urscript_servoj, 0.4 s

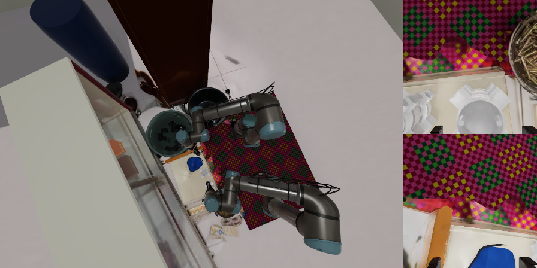R joints 78 -84 109 -101 -79 -29, 460 -160 355, -19 23 -95, -25 93 28, 76. L joints 64 -90 116 -115 -95 -25, 448 152 360, -5 -7 -100, 2 100 -7, 76. Camera 450 -31 1459, -6 -21 -98, -95 30 -1
servoj([1.3637, -1.4717, 1.9056, -1.7652, -1.3824, -0.5112]) # right
rq_move(34) # right
servoj([1.1172, -1.5721, 2.0302, -2.0103, -1.6591, -0.4277]) # left
rq_move(34) # left

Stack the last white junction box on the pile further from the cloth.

servoj([1.1420, -1.5632, 1.8485, -1.8374, -1.6585, -0.4031]) # left
rq_move(35) # left
